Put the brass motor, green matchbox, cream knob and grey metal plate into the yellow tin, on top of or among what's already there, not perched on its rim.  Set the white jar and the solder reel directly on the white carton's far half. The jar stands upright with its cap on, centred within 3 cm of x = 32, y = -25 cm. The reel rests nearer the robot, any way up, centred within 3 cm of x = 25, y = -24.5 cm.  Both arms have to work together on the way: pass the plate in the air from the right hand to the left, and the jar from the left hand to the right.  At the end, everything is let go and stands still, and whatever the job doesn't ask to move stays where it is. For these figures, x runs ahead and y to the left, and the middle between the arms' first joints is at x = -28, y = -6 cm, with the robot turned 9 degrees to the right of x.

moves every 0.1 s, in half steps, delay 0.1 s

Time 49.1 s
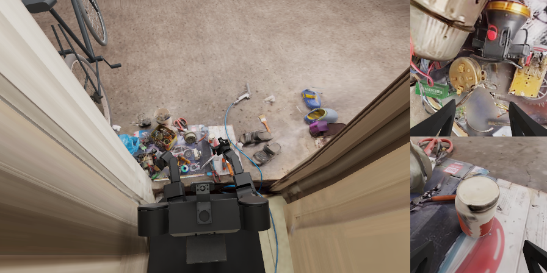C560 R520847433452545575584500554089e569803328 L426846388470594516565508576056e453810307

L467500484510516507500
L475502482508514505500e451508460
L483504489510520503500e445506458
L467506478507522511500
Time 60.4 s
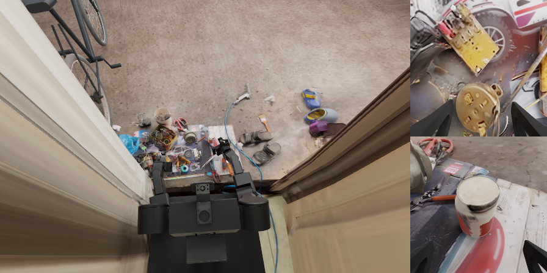C560 R520847433452545575584500554089e569803328 L434855387509594532600492495061e436812293

L490506493
L490504495
L490504495
L490504495
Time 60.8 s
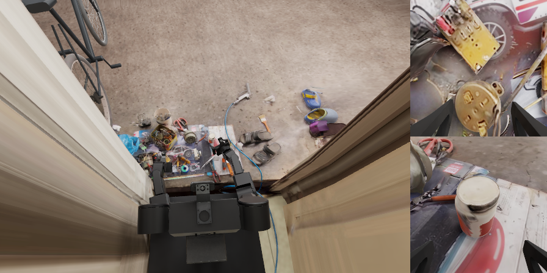C560 R520847433452545575584500554089e569803328 L434855386509595531600492495061e436812292

L492502495
hold
hold
hold
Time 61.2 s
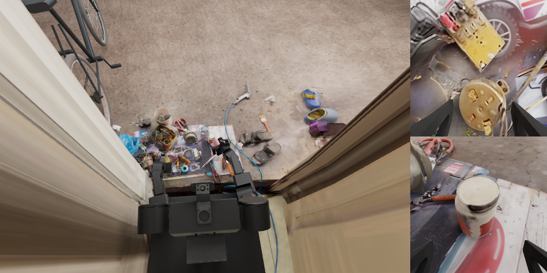C560 R520847433452545575584500554089e569803328 L433856386508595531600493495061e435812292

L500502504
L500506506
L498508506
L497508508
L500500500
hold
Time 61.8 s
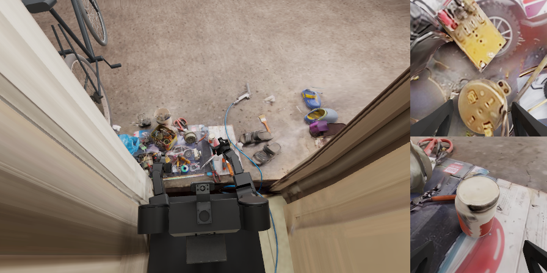C560 R520847433452545575584500554089e569803328 L433857386508595531600493495062e435812292

L500496502
hold
L500496502502500500470
L500496502502500500470
L498500500500498500482
L496498500500498500488
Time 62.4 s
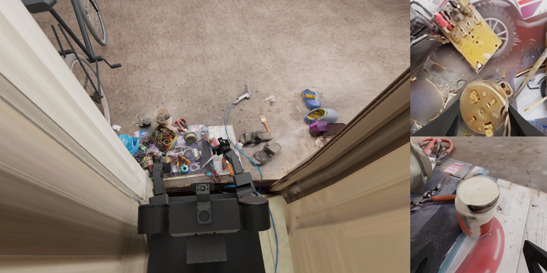C560 R520847433452545575584500554089e569803328 L434856386508595531600493494045e435812292

L498500500500498500488
L498498502500498500488
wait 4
L502488500
L504478498
L512452505504502496490
L517428513508506495490
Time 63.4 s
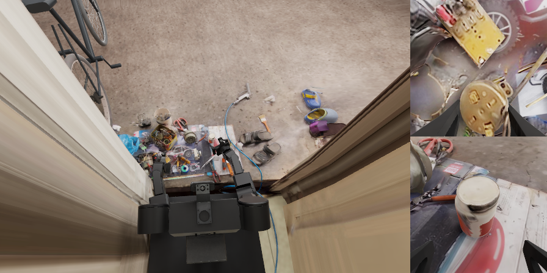C560 R520847433452545575584500554089e569803328 L433855384507596527600494495045e435812293

L513408539513500493490
L506400557514494495490
L506390589520486495490
L509388601522482496490e506484583
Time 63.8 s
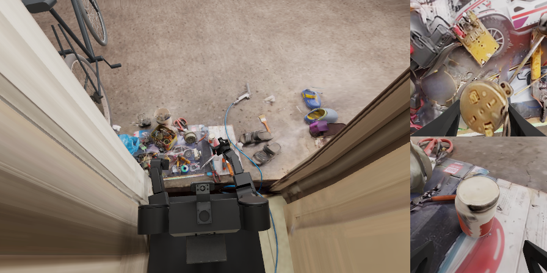C560 R520847433452545575584500554089e569803328 L432840391507595531600493499045e435811298

L511418595516484497490e505480579
L510444585512490501490
L507464577508490499490
L515480577508490497490
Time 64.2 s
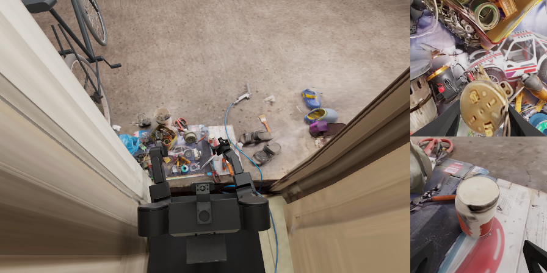C560 R520847433452545575584500554089e569803328 L429828406502592539599493511045e436807312

L522486582508488499490
L528490584506488496490
L530490558504496496490e507478549
L528490558502496498490e505474548
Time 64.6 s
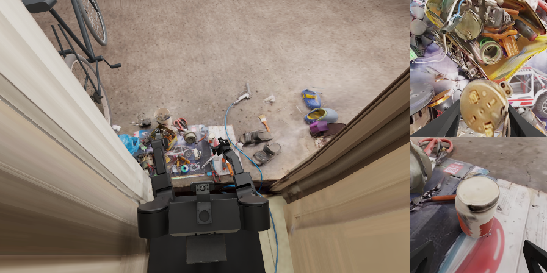C560 R520847433452545575584500554089e569803328 L430826420497590543598493521045e437802323

L517492569506490500490
L512484585506486500490
L526484588508484499490
L534494585506482498490
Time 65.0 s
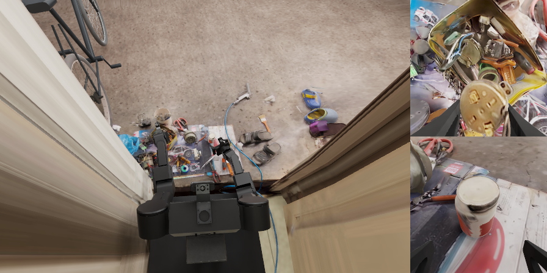C560 R520847433452545575584500554089e569803328 L427824433488588547594495533045e438796333

L536504565502488498490
L531522546504484500490
L522536534506476502490e523468538
L533534518500488498490e516476527
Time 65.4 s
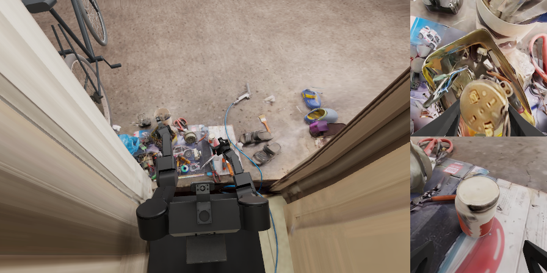C560 R520847433452545575584500554089e569803328 L427828443477585548587496549045e442790342

L537528511500494500490
L529518510506488500490
L535518510504490498490
L535516508504494498490
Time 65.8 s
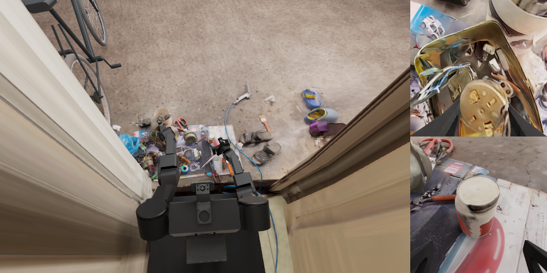C560 R520847433452545575584500554089e569803328 L428835443470583546583499556045e444788344

L532512508502496496490
L528506508504496496490
L527502510504496498490
L529502510504496498490e507486515
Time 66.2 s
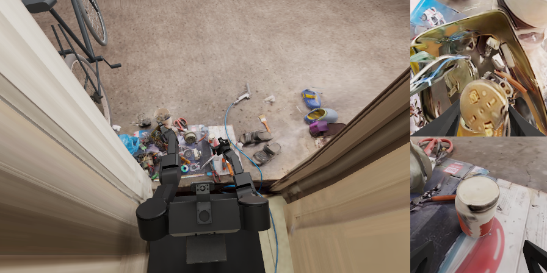C560 R520847433452545575584500554089e569803328 L428839442465582545580501560045e445787346

L534502506502494498490e507486515
L528500502500498504490
L524502502500498500514
L530498508502504496509
